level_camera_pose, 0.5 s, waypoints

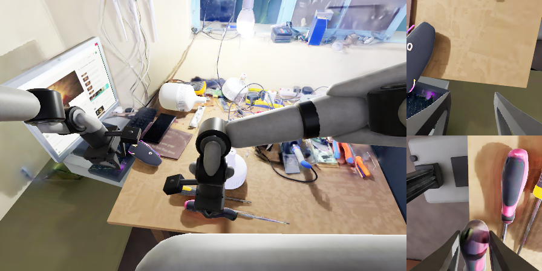R 15 511 225, -2 99 -13, 12 13 98, 30. L -247 475 357, 24 97 -1, -2 0 -100, 45. Base. Camera 617, 0 72 70, 100 0 0
R504628306498599487512513598030 L438619339524597499498500400045 B500500500

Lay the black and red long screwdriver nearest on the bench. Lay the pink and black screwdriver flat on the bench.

R500633307498599488512512599000 L439619339525597499498499400045
